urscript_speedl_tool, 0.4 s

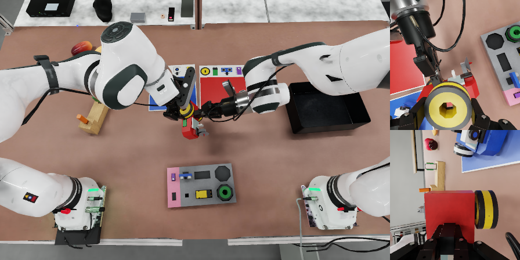R -1 771 367, -90 43 -2, 43 90 1, 19. L -48 637 324, 32 95 -1, -27 9 -96, 64. Camera 936, -2 93 36, 100 2 0

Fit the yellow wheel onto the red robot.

speedl(in_tool([0.000, 0.000, 0.000, 0.00, 0.00, 0.00]), a=5) # right
rq_move(255) # right
speedl(in_tool([-0.136, -0.077, 0.080, 0.04, 0.16, -0.37]), a=5) # left
rq_move(185) # left
